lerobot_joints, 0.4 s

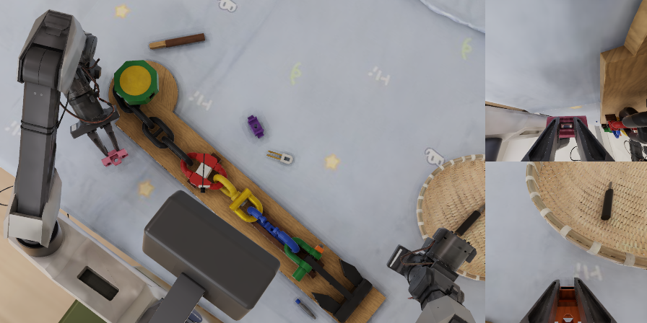R joints 0 106 -58 8 1 -6, 371 -326 51, 25 3 -97, 10 -99 0, 20. L joints 26 128 -67 62 -35 -18, 196 339 49, -38 -71 -60, 89 -46 -1, 19. Camera 167 -38 1190, 15 11 -98, 58 -82 0
{"right_j1.pos": -0.4, "right_j2.pos": 105.9, "right_j3.pos": -58.0, "right_j4.pos": 7.7, "right_j5.pos": 0.7, "right_j6.pos": -5.9, "right_grip.pos": 21, "left_j1.pos": 26.4, "left_j2.pos": 128.1, "left_j3.pos": -66.6, "left_j4.pos": 61.9, "left_j5.pos": -34.9, "left_j6.pos": -17.8, "left_grip.pos": 21}

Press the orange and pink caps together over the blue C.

{"right_j1.pos": 0.1, "right_j2.pos": 105.2, "right_j3.pos": -58.4, "right_j4.pos": 8.1, "right_j5.pos": 0.4, "right_j6.pos": -5.6, "right_grip.pos": 0, "left_j1.pos": 26.6, "left_j2.pos": 126.7, "left_j3.pos": -66.6, "left_j4.pos": 62.2, "left_j5.pos": -34.6, "left_j6.pos": -17.7, "left_grip.pos": 0}
